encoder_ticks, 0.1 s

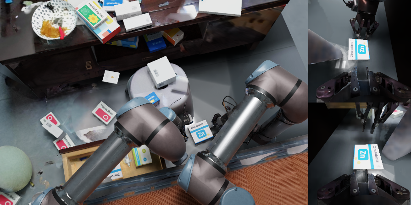R joints 38 -8 104 -158 -77 29, 365 -408 23, -11 49 -87, 99 14 -5, 33. L joints 33 -9 91 -183 -110 -154, 372 -240 79, -18 -32 -93, -97 -7 21, 32. Camera 67 2 1695, 31 -8 -95, -24 -97 0
2483,1956,3227,254,1169,2373,33,2423,1946,3089,-39,801,291,32

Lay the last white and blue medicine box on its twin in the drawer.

2476,1961,3236,248,1181,2386,32,2423,1959,3079,-41,801,291,32
